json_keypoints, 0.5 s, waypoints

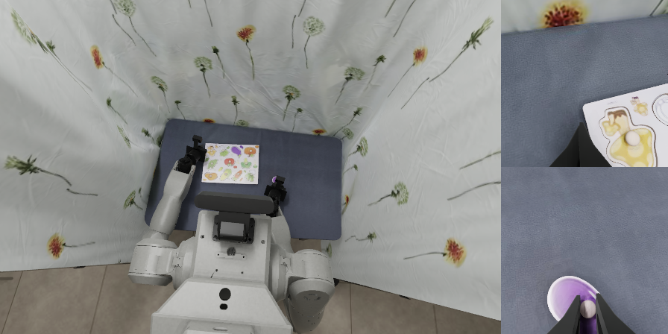R 408 -172 44, 79 -21 -58, -26 -97 1, 13. L 573 248 45, 76 -18 -63, -23 -97 0, 0. Camera 37 -35 1371, 32 1 -95, 8 -100 2
{"right": {"points": [313.3, -146.2, 114.0, 411.8, -156.1, 44.2, 403.3, -187.8, 44.4]}, "left": {"points": [482.7, 269.0, 120.6, 571.1, 237.8, 45.0, 575.6, 257.3, 44.9]}}

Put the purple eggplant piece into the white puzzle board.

{"right": {"points": [431.3, -20.3, 125.4, 524.0, 6.2, 52.7, 527.7, -21.2, 52.6]}}
